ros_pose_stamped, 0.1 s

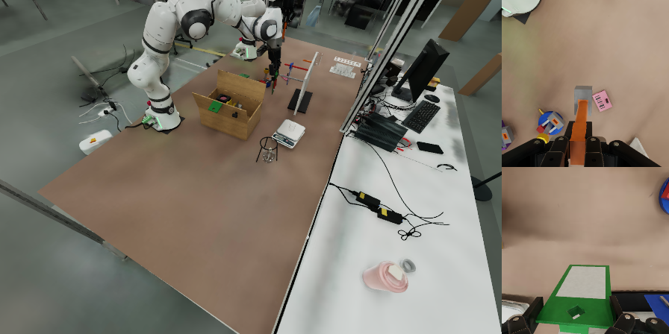R 460 3 196, 21 0 -98, -11 99 -3, 78. L 328 416 336, 6 -8 -100, 82 57 1, 15. Camera 847 -1159 868, -23 55 -81, 88 47 7
right_pose: {position: {x: 0.4602, y: 0.0026, z: 0.1961}, orientation: {x: -0.056, y: 0.993, z: -0.008, w: 0.107}}
right_gripper: {position: 0.0780}
left_pose: {position: {x: 0.3279, y: 0.4161, z: 0.3356}, orientation: {x: 0.465, y: 0.884, z: -0.020, w: 0.043}}
left_gripper: {position: 0.0147}

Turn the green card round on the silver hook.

right_pose: {position: {x: 0.4584, y: 0.0081, z: 0.2065}, orientation: {x: -0.053, y: 0.994, z: 0.004, w: 0.101}}
right_gripper: {position: 0.0379}
left_pose: {position: {x: 0.3279, y: 0.4161, z: 0.3357}, orientation: {x: 0.465, y: 0.884, z: -0.020, w: 0.043}}
left_gripper: {position: 0.0000}
